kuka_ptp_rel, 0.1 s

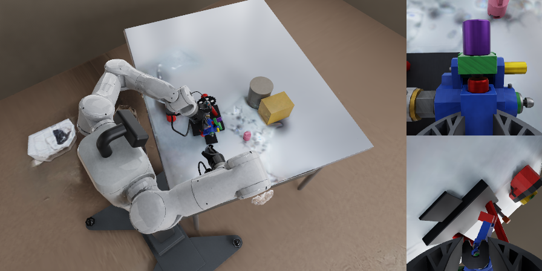R joints 26 -70 -83 -117 -31 33 -35, 361 -9 108, 29 84 -47, -55 55 64, 22. L joints -153 39 162 -124 -133 42 73, 410 91 139, 42 -17 -89, -39 -92 -1, 25. Camera -6 -449 1199, 30 41 -86, 81 -59 0

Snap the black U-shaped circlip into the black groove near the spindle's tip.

R: PTP_REL {A1 -0.99, A2 0.17, A3 0.41, A4 1.27, A5 -0.55, A6 0.92, A7 -0.95}
R: GRIP(0.0)
L: GRIP(0.0)
